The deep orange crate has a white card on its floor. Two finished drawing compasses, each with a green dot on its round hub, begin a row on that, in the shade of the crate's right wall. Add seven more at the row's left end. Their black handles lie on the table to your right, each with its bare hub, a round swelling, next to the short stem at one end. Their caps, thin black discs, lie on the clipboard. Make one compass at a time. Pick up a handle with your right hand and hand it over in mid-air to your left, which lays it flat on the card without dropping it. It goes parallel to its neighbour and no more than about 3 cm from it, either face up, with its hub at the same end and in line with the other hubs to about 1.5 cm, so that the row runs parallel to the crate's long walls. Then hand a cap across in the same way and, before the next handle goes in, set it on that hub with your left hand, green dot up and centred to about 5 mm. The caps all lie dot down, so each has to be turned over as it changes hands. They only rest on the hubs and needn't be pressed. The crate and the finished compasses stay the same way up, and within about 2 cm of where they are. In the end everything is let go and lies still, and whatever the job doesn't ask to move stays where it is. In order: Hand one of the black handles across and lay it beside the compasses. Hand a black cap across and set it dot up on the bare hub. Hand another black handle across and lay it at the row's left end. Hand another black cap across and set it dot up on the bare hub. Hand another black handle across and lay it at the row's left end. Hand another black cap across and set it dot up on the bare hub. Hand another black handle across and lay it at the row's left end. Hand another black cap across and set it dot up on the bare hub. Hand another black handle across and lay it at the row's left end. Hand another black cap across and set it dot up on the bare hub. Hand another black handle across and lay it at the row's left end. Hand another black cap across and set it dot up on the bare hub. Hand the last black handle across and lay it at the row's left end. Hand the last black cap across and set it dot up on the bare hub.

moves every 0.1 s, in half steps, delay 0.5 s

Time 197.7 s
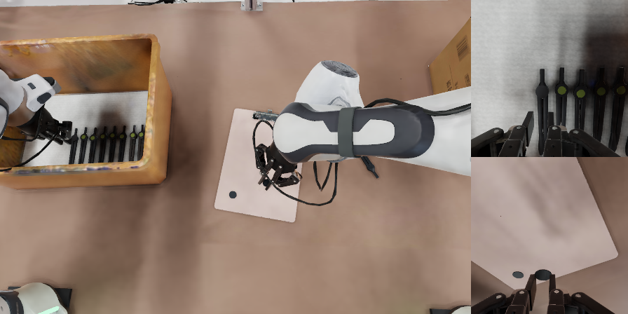C571 R507692300462585463574504433020e598563255 L369695334501600498600499503021e360549249

R473384562493528584490 L505306491504518466500
R462394575498512591490 L540318496506524458500
R454400586506502598490 L569330501508528450500
R442410605517492603490 L615366507510532440500
R432416625526486608490 L648400513513534435500
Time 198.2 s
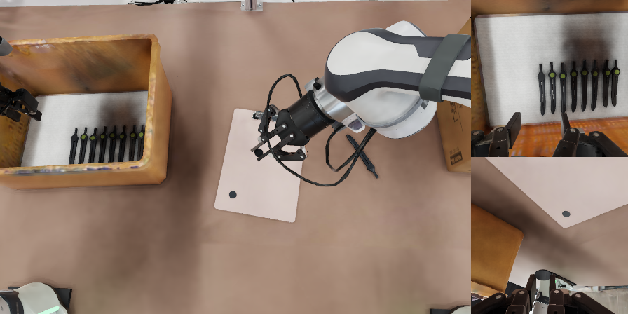C571 R502655310420554475547531417020e609554247 L368652333514599499599486495056e361544223

R429426630528488604490 L670446515516534434500
R433434632526492599490 L681478516517532435500
R444446619520498584490 L681502518518530438500
R455452605515502573490 L681516520520526438500
R469462587508504556490 L677524523524520440500
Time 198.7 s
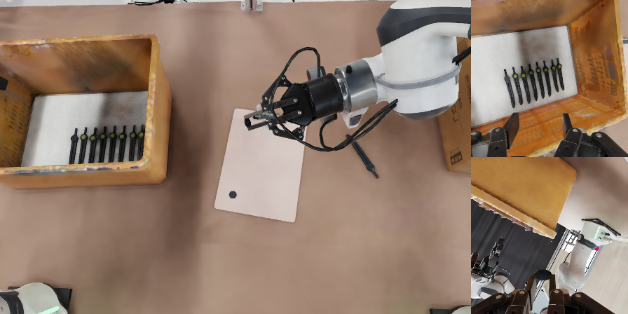C571 R495635320404502472524557421020e612563259 L386624334547588500586454476056e360544217

R480470571506506541490 L674528524525516441500
R489482557504506527490 L673528525527512442500
R493490546503508517490 L673528525529510443500
R496494538503508513490 L673530525530506446500
R497498532502508510490 L672534527532504447500
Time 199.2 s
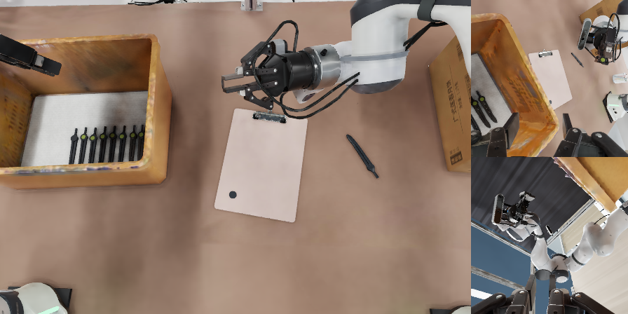C571 R487626333413465465501569428020e611582278 L424620336580560495552428454056e360544225

R499500529500508509490 L659534527528502454500
R499502529501506507490 L647532528524500461500
R499506524501506507490 L621526526515500474500
R498504517500504504490 L599524521507500486500
R499502511 L573520519
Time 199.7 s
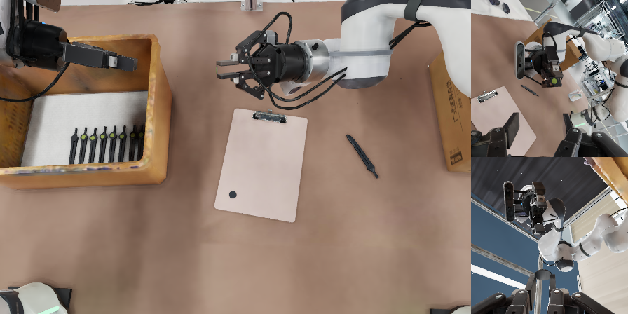C571 R486624335415460465497570429020e610589282 L456621337596526496518424438056e364546238

L554518516
L540520514
R499496497 L531522514499494506500
R500498496 L520526513499494506500
R500500496 L512526513498494508500
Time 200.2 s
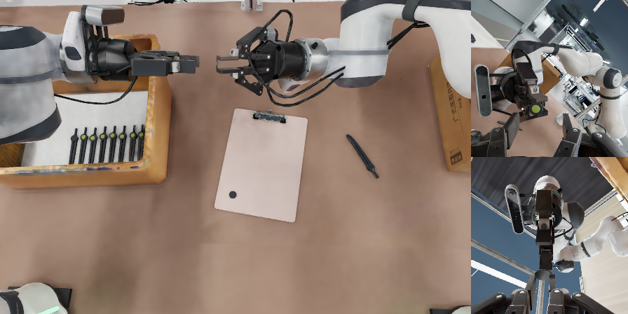C571 R486625339416457467492570429020e610591283 L480623339600507495502429429056e372550251

L504528511498494508500
L501528512498494508500
L502526510498494508500
L502526510498494508500
L501522507499494506500
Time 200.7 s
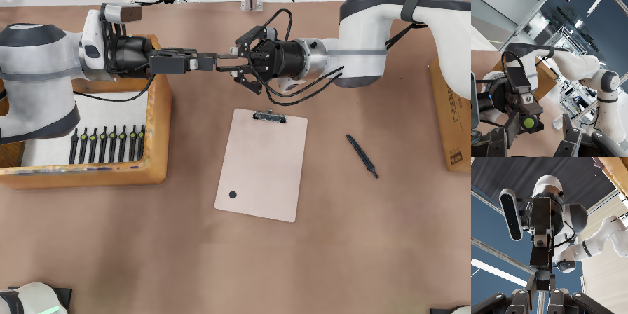C571 R485624339416457467491570429020e610592283 L486622339600505494500429429056e375551254

L500514504
L498508504
L497502501
L496500500
hold
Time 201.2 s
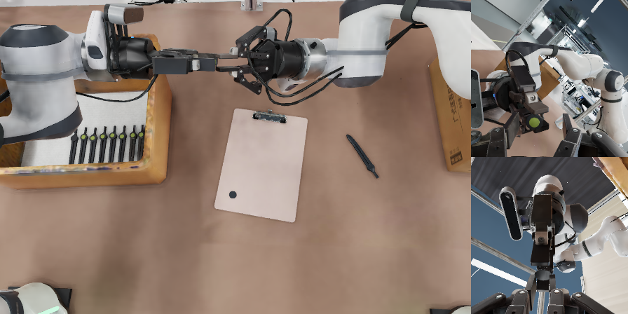C571 R485624339416457467492570429020e610592283 L486625340600508497503429429056e375552254

hold
hold
hold
hold
hold
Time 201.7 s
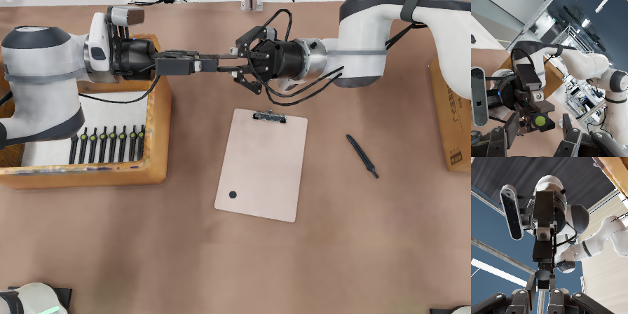C571 R485624339416457467492570429020e610592283 L486626341600509497505429430056e375552254

hold
hold
hold
hold
hold
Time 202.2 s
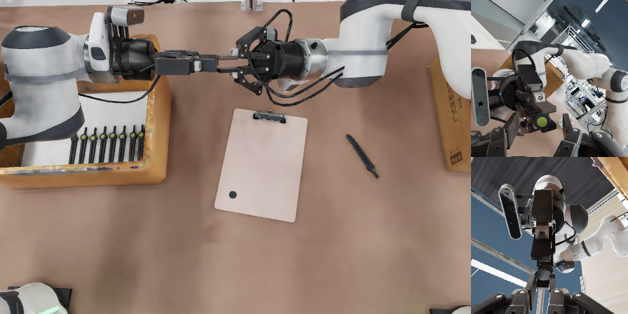C571 R486624339416457467492570429020e610591283 L486626341600509497505429430056e375552254

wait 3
L498496499500500500460
L498496499500500500460
L498496499500500500460
L500498500500500500460
L500500500500500500467
L500500500500500500477
L500500500500500500480
L500500500500500500480
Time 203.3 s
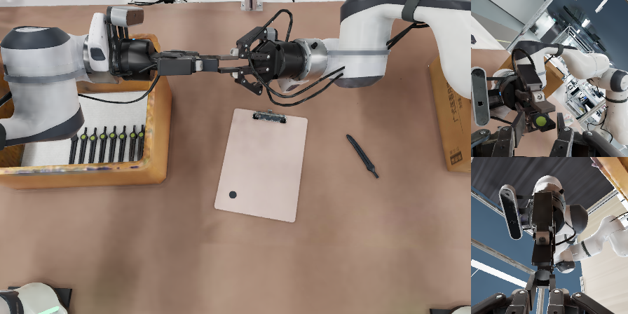C571 R486624339416457467492570429020e610591283 L486626341600509498504429429028e375552254

L500500500500500500480
hold
R499500502500500500518
R498500504500500500518
R498500504500500500518
R498500504500500500511
R516508508 L478498500
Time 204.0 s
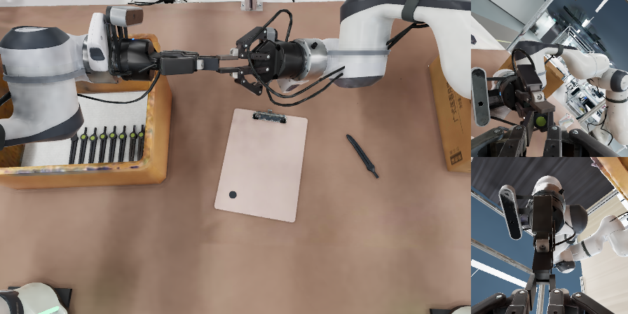C571 R486624339416457467492570429020e610591283 L486626341600509498505429429020e375551254

R531516514 L454496501
R550528512507502490500 L423494501506502510490
R565536509514504480500 L398494497511504519490
R581546496524504465500 L363490491517508533490
R589552485533506452500 L336488486519508546490
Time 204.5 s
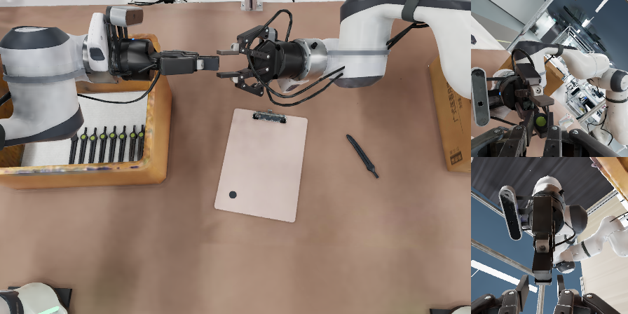C571 R486624339416458467492570429038e610591283 L485626341600509498505429429020e374551253

R596560475546504440500 L312486485522510554490
R601566469552502432500 L301486486524508559490
R606572464556498430500 L297490489525510562490
R607576462558494431500 L299494490524510564490
R608582461558488431500 L301496491521512565490
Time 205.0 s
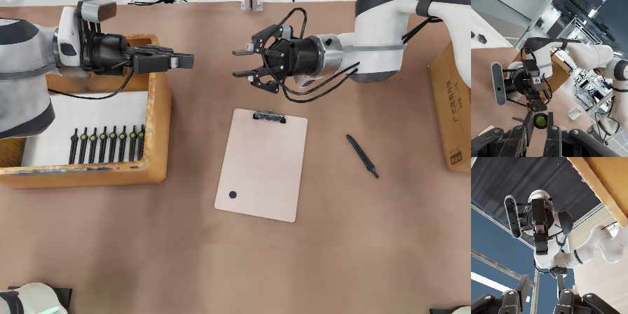C571 R497634343409476467503577436038e614585280 L464625342597525497513439422020e368548245

R606588460558484431500 L301496491521514565490
R607588458556480430500 L301494491517518563490
R609588457555476432500 L299492494516520562490
R613584454552474432500 L299504499514522565490
R618582453552472432500 L298518500513526567490
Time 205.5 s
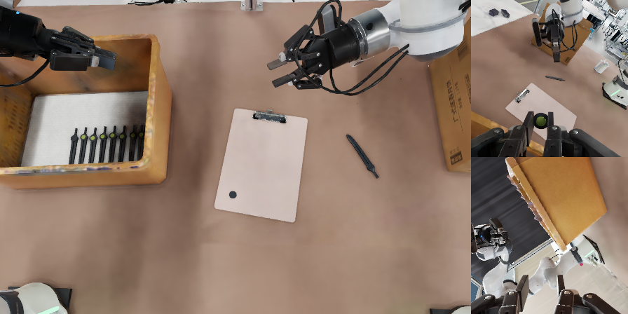C571 R517647343410529467541584464038e616569268 L425623341580560499526463411020e360544230

R625580449550470433500 L317560503511528566490
R627578444547468434500 L332594504510530564490
R630576443544466435500 L374638505506528555490
R633574442543464434500 L410674508505524547490
R632582444539458437500 L448698509502522539490
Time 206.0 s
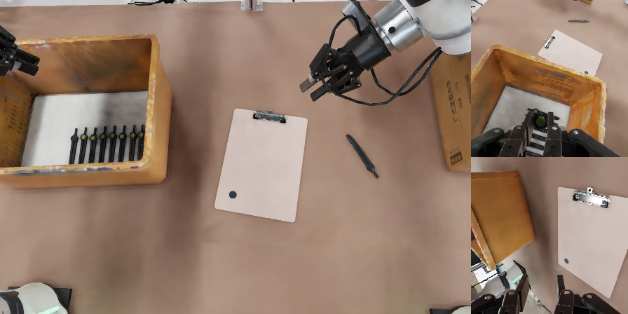C571 R538662340438575475578563496038e615558255 L388624340549587500525486404020e357544222

R628592446534454437500 L473706509502518535490
R601616455525458450500 L487706509502518532490
R574636464515466463500 L491704509501518530490
R542642474506476479500 L495694511500516527490
R519642485502484487500 L495686513501514525490
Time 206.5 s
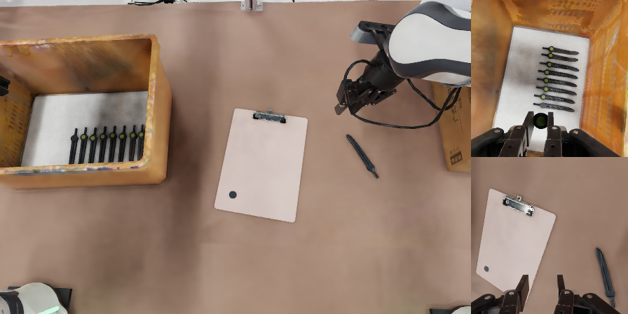C571 R561674335475596491594527523038e614552245 L369647339523597500516496401020e358544226

R505626494499488493500 L498662517501510521490
R496608498498490495500 L500642518501508516490
R494586499498490495500 L503612517499504511490
R491568500497490496500 L503590517501502507490
R491550500497492496500 L504562518
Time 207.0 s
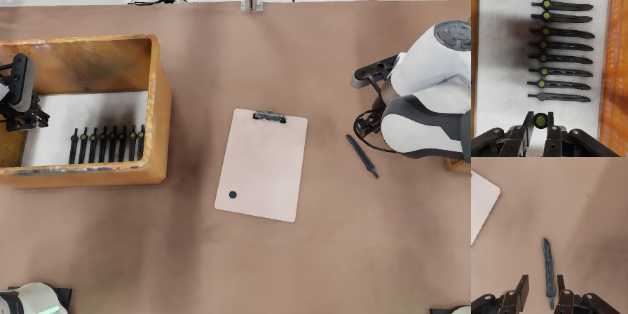C571 R575695330498600500592502539038e613553246 L368684338507600500507499400020e360547243

R490538502499492497500 L504542518
R490532502499492497500 L506528519
R491530500499492497500 L506522519
R492528498497492496500 L506518519
R492526498497492496500 L506516519
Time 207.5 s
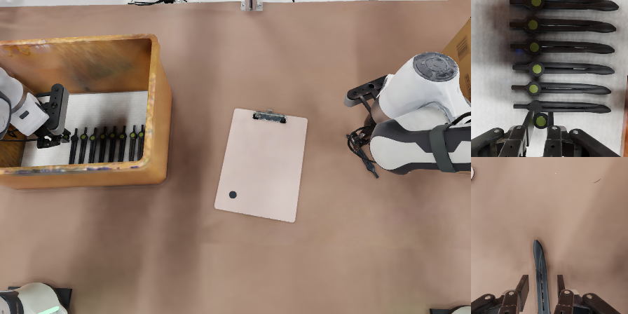C571 R576709329498600500592501540038e610558254 L367705337502600499505499400020e362552259

R492524498497490496500 L506514519
R491522500497490496500 L506512519
R491520500497490496500 L506510519
R491520500497490496500 L506510519
R492518498497492496500 L505508516
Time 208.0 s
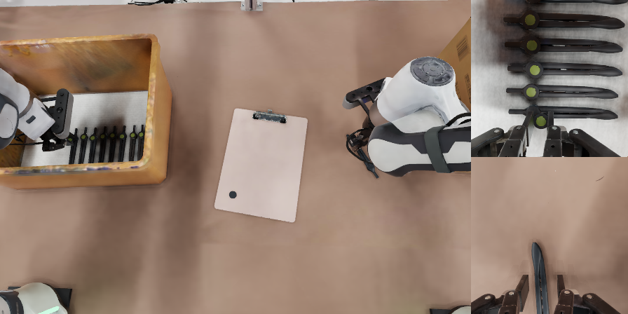C571 R576711329498600500592501540038e609559256 L367708337501600500505500400020e363554262

R494514499 L504508511
R496508498 L499504506
R500500500
R503496499
R504496497 L496498498
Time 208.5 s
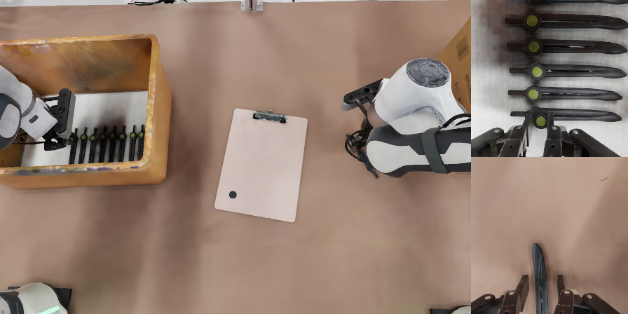C571 R576712329499600500590501543038e609560257 L368709339500600500504500400020e363555263

R505496496 L497498496
R505496496 L497498496
R505496496 L497498496
R504496497 L499498497
R502496496 L500498496
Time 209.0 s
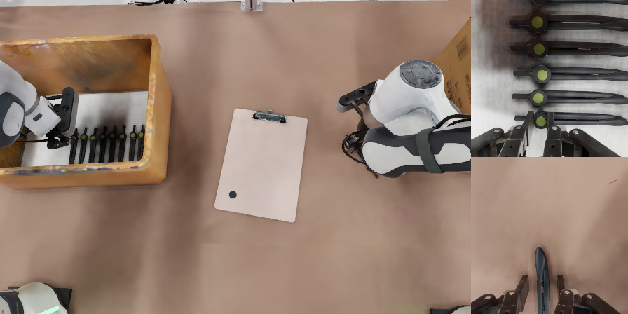C571 R575714330500600500590500544038e608561258 L368710340500600500504500400020e363556265

R502496496 L502498496
R501496498 L502498496
R501496498 L500498496
R501496498 L499498497
L499498497
L499498497
L499498497
L499498497
L499496497
L501496498
hold
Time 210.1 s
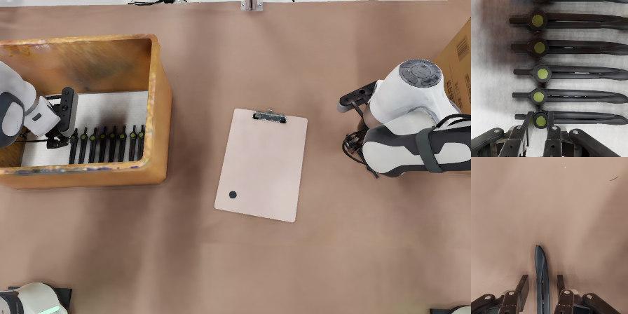C571 R575714329500600499590500544038e608561258 L368710340500600500504500400020e363556265

hold
hold
hold
hold
hold
hold
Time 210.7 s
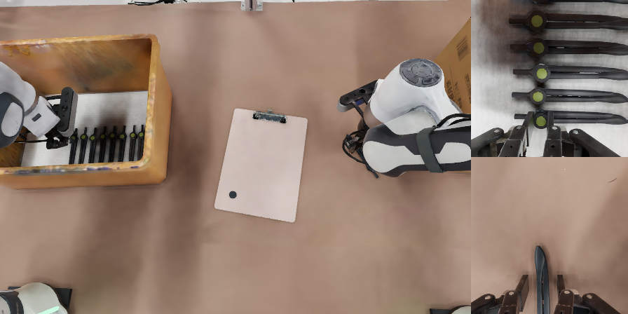C571 R575713329500600499590500544038e608561258 L368709340500600500504500400020e363555265

hold
R500500500502500501462 L500500500499502502514
R500502500502502501462 L500500500499502502513
R500502500502502501465 L500500500498500499513
R499504502502500501475 L500500500498500499505
R499504502502500501484
R498504504502500501488
R498480504502500501488 L500480500
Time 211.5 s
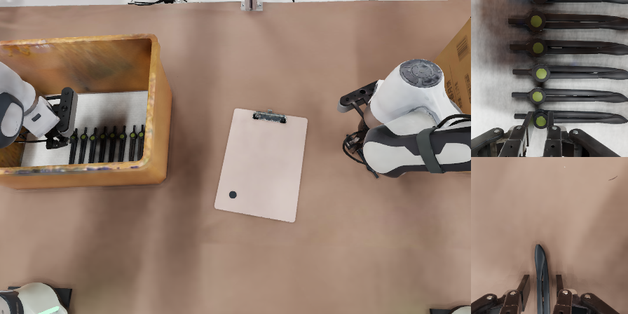C571 R575713329500600499590500544020e608561258 L368709340500600500503500400030e363555264

R498456504502500501488 L500458500
R494406504501502503490 L501422503
R492364498500506504490 L500396504
R472328497499518515490 L501358503
R452308493496530525490 L499330502502500496500
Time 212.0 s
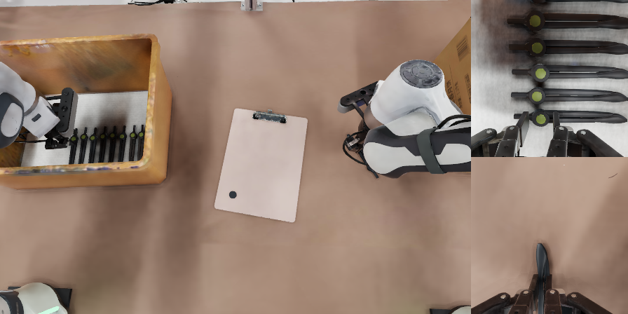C571 R575713329500600499590500543012e609559255 L368709339500600499503499400033e363554262

R423320492493548541490 L498312499501500489523
R403340493489560553490 L498304499501500485523
R386378498482568558490 L499304497503502477520
R380410502475570562490 L500306500502502474511
R377430509468570562490 L508310502501504467500
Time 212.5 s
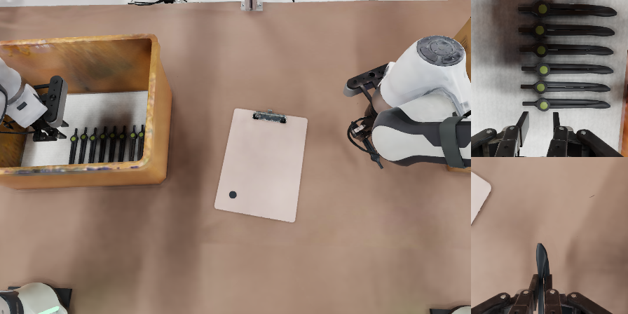C571 R572691332495600501593504537012e612553246 L368691340500600499503499400033e362549251

R373438516465568565490 L516314504500504464500
R371438520458566564490 L549326509500504455500
R368434525453562566490 L579336513500504446500
R365434528449558566490 L622372517501506440500
R364436534446554567490 L652402519501506436500
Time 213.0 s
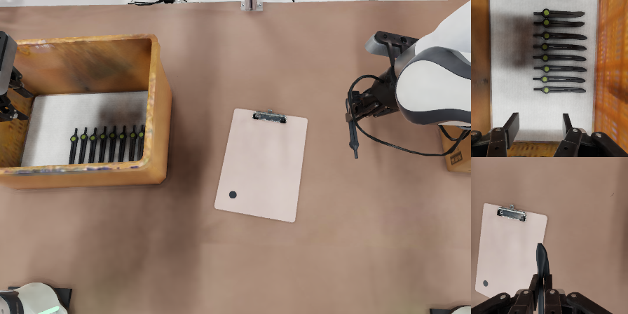C571 R554666331461592503592539494012e616547233 L367654339511599499504498400056e359544229

R362438537440548568490 L674444519500506435500
R363440540436544568490 L685472520500504435500
R364440543433538569490 L687492521499504436500
R364440547432534568490 L687508521500502437500
R363440549429528569490 L685516525502500438500
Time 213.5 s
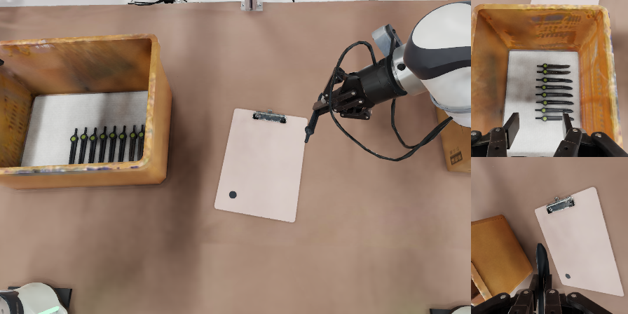C571 R529653331426567503554562443012e615548235 L386622338547588499502498400056e358544221

R363440549426524570490 L684518526501496440500
R372442549428518567490 L683520528500494442500
R380446551432514564490 L681522527502494443500
R399454549441508555490 L680524529501494445500
R415460549449506548490 L680526531501492445500
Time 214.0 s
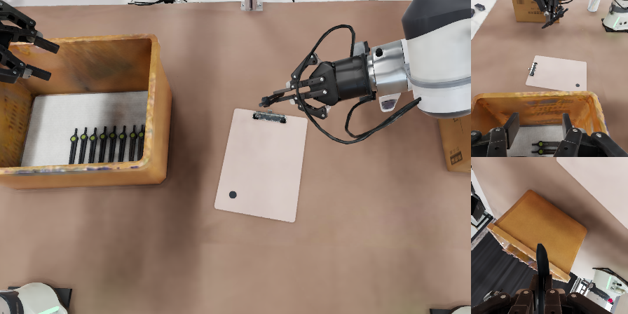C571 R509642333407537502517548414012e612552242 L419617337577564495496497400056e359544225

R439470545461504536490 L665530532501492453500
R456476543472504528490 L652530532500492460500
R474484538481504520490 L624528534499494475500
R483488534487504516490 L604524535498494486500
R489492530492504512490 L577524535498494495500
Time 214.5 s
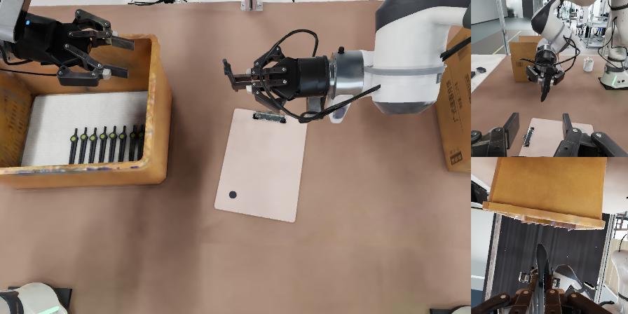C571 R489633335400504501499512401012e608558253 L455616337596527494494499400056e364545236

R490494529493504510490 L561524535498494499500
R491494527495504511490 L547526535499492502500
R491496527495504511490 L541530534500492504500
R493500523495504509490 L528532532500490504500
R495502518497502505490 L520532531499490506500
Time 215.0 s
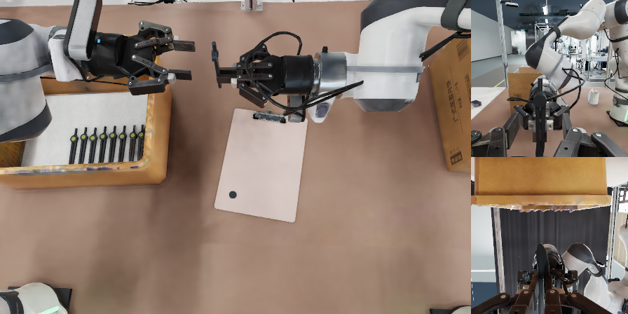C571 R484631337400496501499502400012e607562258 L479617336599508494494500400056e371548247

R497502510 L514532530497490505500
R498498504 L511530530497490505500
L510530530497490505500
R500496496 L510530530497490505500
R500498496 L511526523498494504500
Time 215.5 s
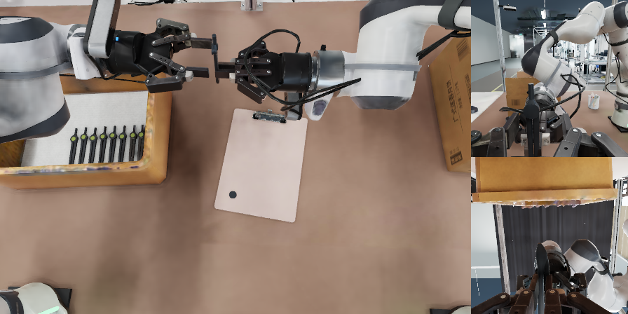C571 R484630340400492503497499400012e606563260 L484617337600507493493501400056e373549249

R502500496 L508518515
R502500496 L504510511
R502500496 L499504506
R502500496
R502500496 L496496498
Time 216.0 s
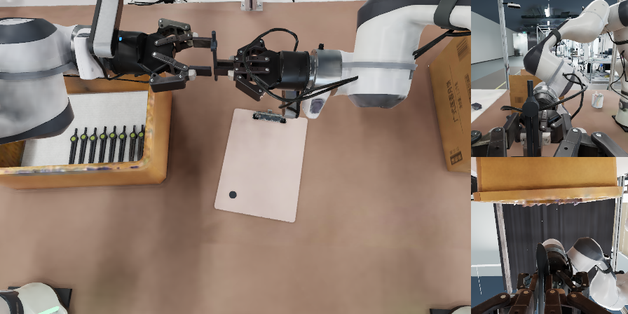C571 R483630341400490503497499400012e606565262 L485620339600508497497499400056e374550251

R502500496 L496496498
R502500496 L496496498
R502500496 L497498496
R502502496 L497498496
R502502496 L498498495
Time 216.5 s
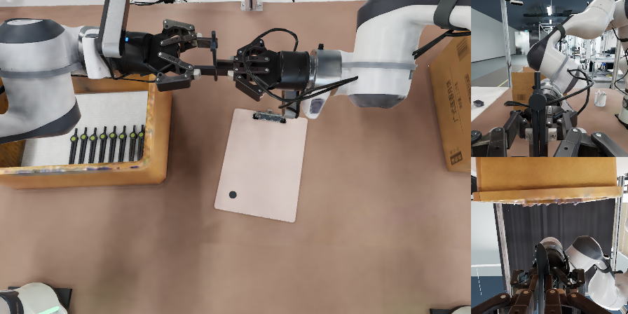C571 R483630341400490503497499400012e606564261 L486621341600509497497499400056e375551252

R502504496 L498498495
R502504496 L498498495
R502504496 L497498496
L497498496
L497498496
L497498496
L497500496
L497500496
L497502496
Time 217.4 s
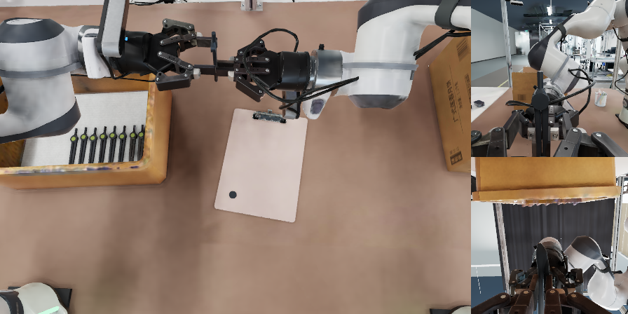C571 R483630340400491502498499400012e606564261 L486621341600509497497500400056e375551252

L497500496
hold
hold
hold
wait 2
L501500498500500500460
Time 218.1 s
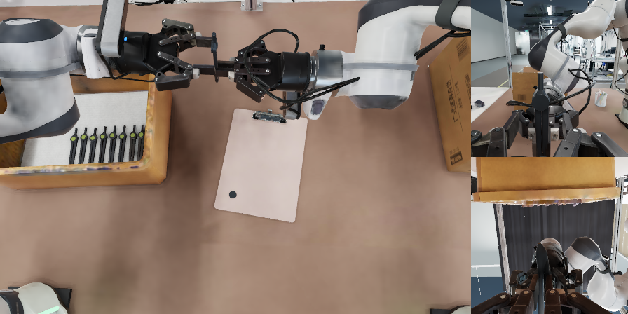C571 R483630340400491503497500400012e606564261 L486621341600509497497500400056e375550252

L501502498500500500460
L501502498500500500460
L501500498500500500460
L500500500500500500468
L500500500500500500478
L501500498500500500487
L503500499500500500488
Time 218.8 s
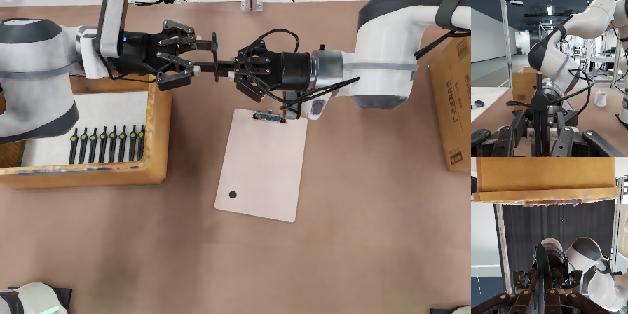C571 R483630340400491503497500400012e606564261 L485621340600509497497500400027e375550252

L503500499500500500488
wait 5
R501500503500500500526
R501500503500500500526
R501500503500500500525
R499500502500500500517
R510500498500500500508 L473498504
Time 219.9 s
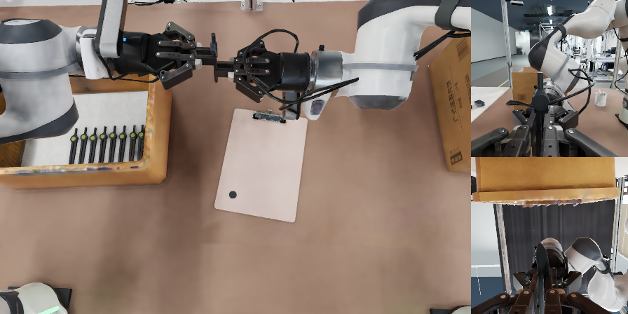C571 R483630340400491503497500400012e606564261 L485621340600509497497499400012e375550252

R523500498 L450496506499498502490
R532512489505500494510 L419496504490498511490
R539522477508500488510 L395496498482498518490
R528540458520496479507 L360496489466496532490
R515556445529494470500 L334494483454492542490
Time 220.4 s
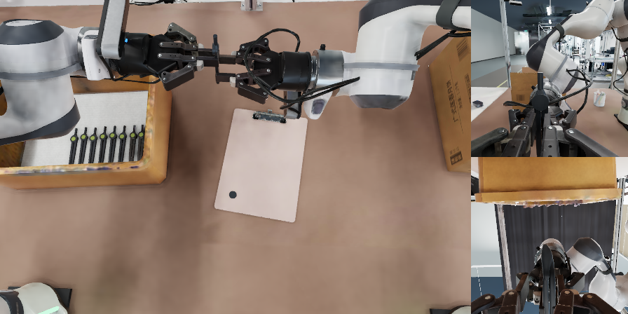C571 R484630341400491503497500400038e607564260 L485621340600509497497499400013e373550250

R501572431542488461500 L311494480447486551490
R490584423550482456500 L298494478442480556490
R485592418553472453500 L295496479443474559490
R484594420554464451500 L296498477443470559490
R488594422546458449500 L298500478445464560490
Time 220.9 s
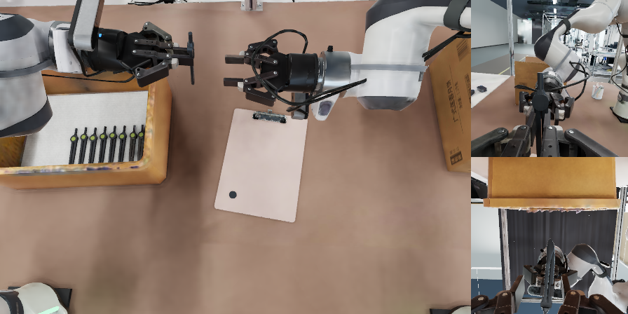C571 R488635340400499504496507400048e607562259 L468621341598521497500487401013e369547244

R491592426540458448500 L299502476446462558490
R492584428529460447500 L299502476448458559490
R494578428519462445500 L298502478450456558490
R498572425509468442500 L297502480455452558490
R501568424504474439500 L296500486458448560490
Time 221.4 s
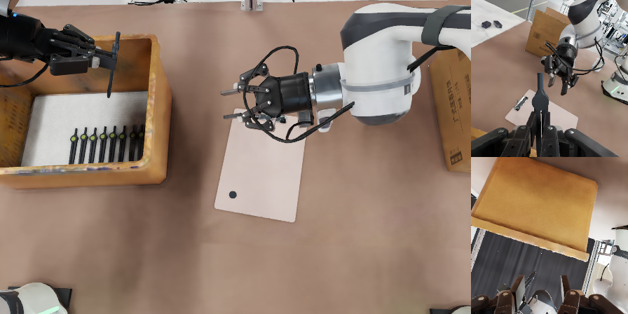C571 R485651326405529492518536408047e603560254 L431620339584554498524459412013e360544228

R501566422498478438500 L300522488460444561490
R504566421495480439500 L306542489465440561490
R504576426492480440500 L332586491468442558490
R507588429491478442500 L358622493474444556490
R504610444489480452500 L404660498483452547490
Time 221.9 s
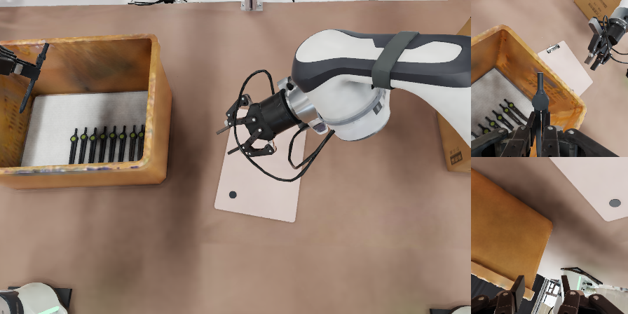C571 R485667310428565476554533423047e597560250 L390622334557582500566455440013e358544217

R500630460486482461500 L438684502488458541490
R501640480489486474500 L465698502492466534490
R501640494489490481500 L479700503494470530490
R500624500492494489500 L484698505494474529490
R496606503495494493500 L485696508495476527490
